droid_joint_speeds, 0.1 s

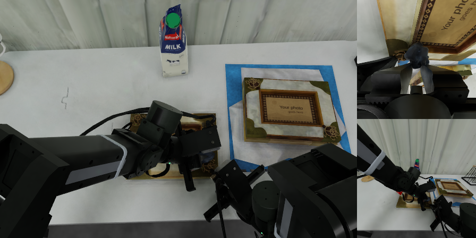R joints 22 139 26 84 -16 -9, 338 -72 29, 68 57 -46, -65 76 -1, 0. L joints -29 130 68 4 24 43, 378 -44 52, 21 -63 -75, 97 22 8, 14. Camera 152 -5 702, 44 3 -90, 3 -100 -2

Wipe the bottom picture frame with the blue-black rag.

[-0.01, 0.02, 0.00, 0.02, -0.03, -0.07, 1.00, 0.09, -0.28, -0.06, -0.23, 0.09, 0.07, 1.00]
